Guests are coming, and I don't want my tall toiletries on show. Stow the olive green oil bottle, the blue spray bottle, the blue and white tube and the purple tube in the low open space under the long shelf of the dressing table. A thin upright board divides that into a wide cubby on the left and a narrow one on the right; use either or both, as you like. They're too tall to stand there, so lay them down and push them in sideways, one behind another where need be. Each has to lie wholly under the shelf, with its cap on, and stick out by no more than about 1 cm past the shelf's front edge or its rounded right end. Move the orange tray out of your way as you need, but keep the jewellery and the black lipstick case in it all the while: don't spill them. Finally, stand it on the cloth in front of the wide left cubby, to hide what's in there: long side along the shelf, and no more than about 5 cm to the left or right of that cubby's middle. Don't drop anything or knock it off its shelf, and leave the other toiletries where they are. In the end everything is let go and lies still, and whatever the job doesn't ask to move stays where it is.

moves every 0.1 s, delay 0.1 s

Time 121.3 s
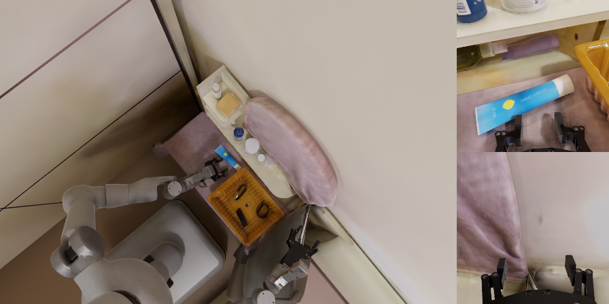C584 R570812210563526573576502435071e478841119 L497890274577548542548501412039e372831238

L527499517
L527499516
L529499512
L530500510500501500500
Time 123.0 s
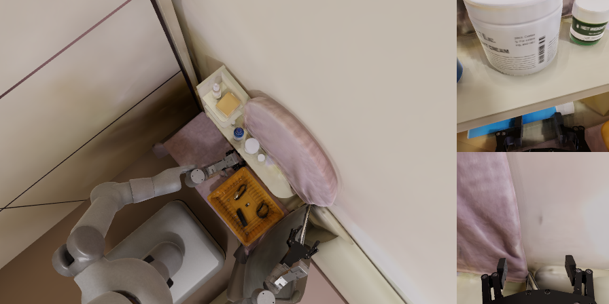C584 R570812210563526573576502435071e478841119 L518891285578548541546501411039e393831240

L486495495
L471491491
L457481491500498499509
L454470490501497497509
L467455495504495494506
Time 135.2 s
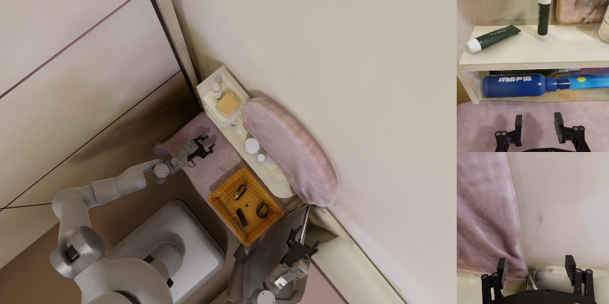C584 R570812210563526573576502435071e478841119 L482878296571545554563493423039e363828236

L510470450486502505500e500507489
L511477447487502504500e507513483
L512484444488501503500
L512495442489501503500
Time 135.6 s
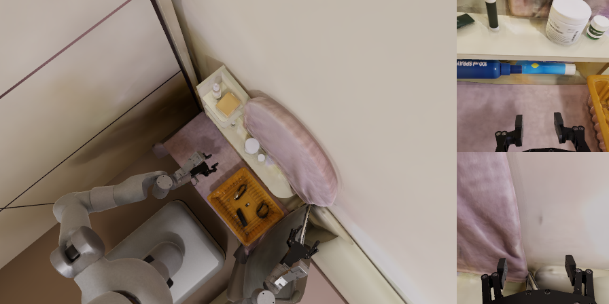C584 R570812210563526573576502435071e478841119 L485869275568560542562483424039e363831231

L513502441490501503500
L511506450491501503500
L509505460493501502500
L504503479496501501500
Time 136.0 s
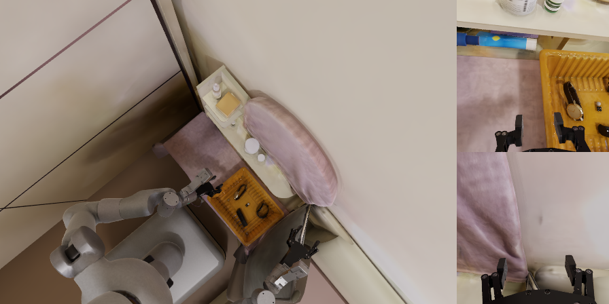C584 R570812210563526573576502435071e478841119 L490869254565568533563476426039e369837223

L501501491
hold
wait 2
L505508504
L511515507
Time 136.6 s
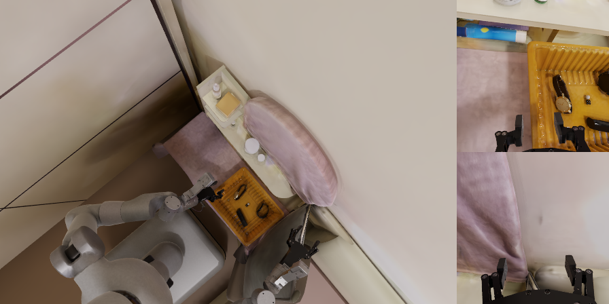C584 R570812210563526573576502435071e478841119 L491870250565570530562474426039e371838222

L516519509501499499500
L518520509
L516520508
L515518508
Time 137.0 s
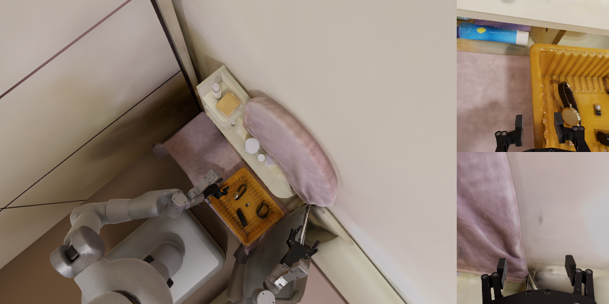C584 R570812210563526573576502435071e478841119 L497878254565569531562474426039e375838223

L509510504500500500462
L504503501500500500462
L502499500500500500475
L501500500500500500490
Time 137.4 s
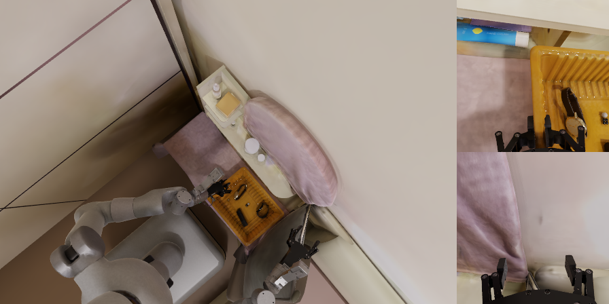C584 R570812210563526573576502435071e478841119 L500881255566569531562474426011e378838224

L500500501500500500490
L500500501500500500490
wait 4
L494497505497501497490
L488493511494502495490
L478494525496500496490
L474495533
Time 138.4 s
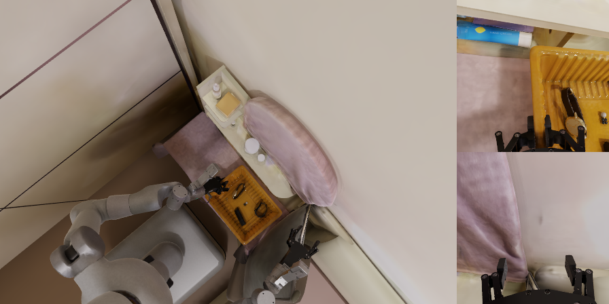C584 R570812210563526573576502435071e478841119 L497880258569568526560467427011e374837226

L471498537
L471498536
L470499536
L470500537
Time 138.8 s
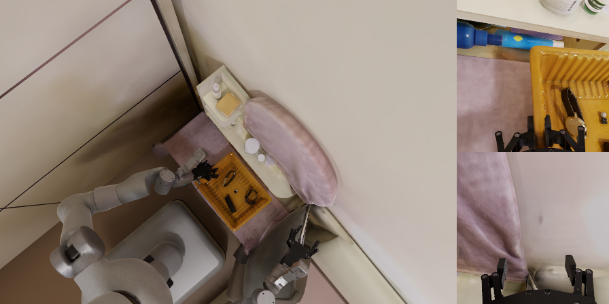C584 R570812210563526573576502435071e478841119 L486879272570567526559466427011e364831232

L470499538
L470499538
L470499538e486487507
L470500537e488488507
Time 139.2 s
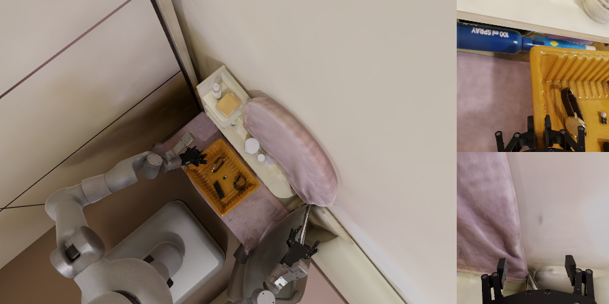C584 R570812210563526573576502435071e478841119 L474879287570567526559466427011e357824237

L474501533501500501490
L477502529503500502490
L484503521505500503490
L488504516506500504490
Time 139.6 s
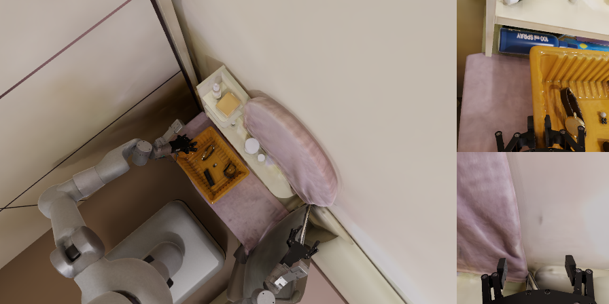C584 R570812210563526573576502435071e478841119 L464880299568568527560469426011e353820240

L495503507503500503524
L499500502501500501524
L500500500501500500519
hold
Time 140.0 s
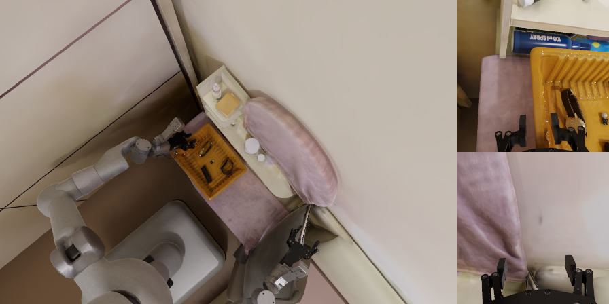C584 R570812210563526573576502435071e478841119 L462881302566568530561474425031e352819241

hold
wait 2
L492485495
L484470491501501500500
L495456487511506502537
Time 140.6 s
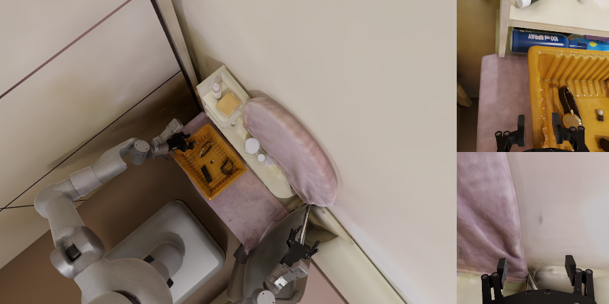C584 R570812210563526573576502435071e478841119 L460877301566568530561474425033e350817240

L510450481520510504537
L517457480519510503525
L516469485515509502507e499496503
L509486492507505501500
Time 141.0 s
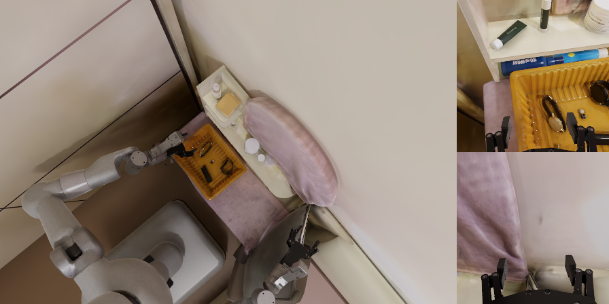C584 R570812210563526573576502435071e478841119 L463860295567563539552497415069e344811241

L504494497
hold
hold
hold
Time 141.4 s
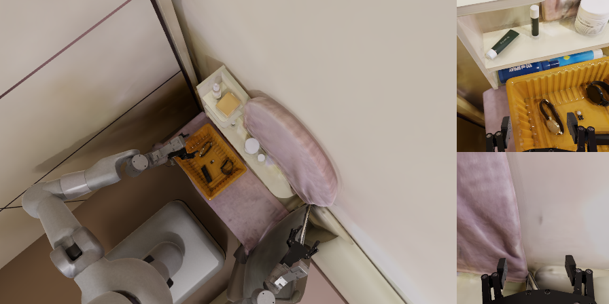C584 R570812210563526573576502435071e478841119 L464857293568562539550500413069e345811241

hold
hold
hold
hold
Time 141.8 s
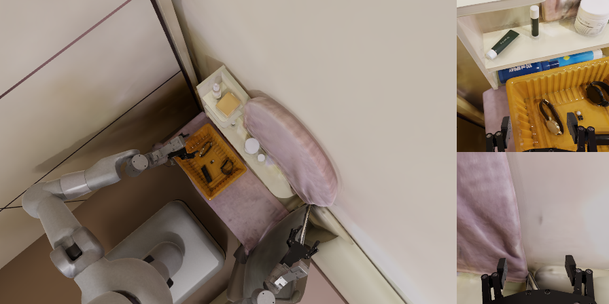C584 R570812210563526573576502435071e478841119 L464857293568562539550500413069e345811241

hold
hold
hold
hold
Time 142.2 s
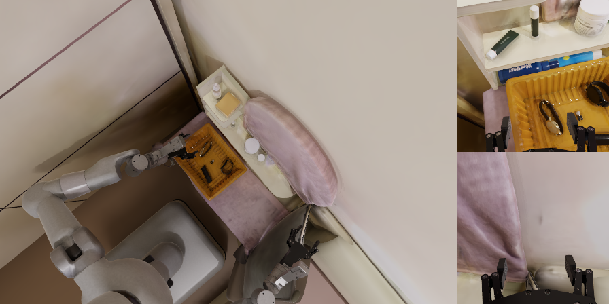C584 R570812210563526573576502435071e478841119 L464857293568562539550500413069e345811241

hold
hold
hold
hold
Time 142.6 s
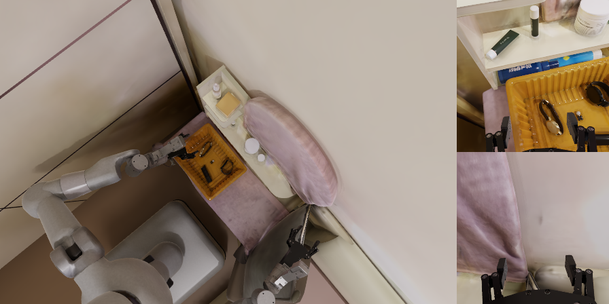C584 R570812210563526573576502435071e478841119 L464857293568562539550500413069e345811241

done
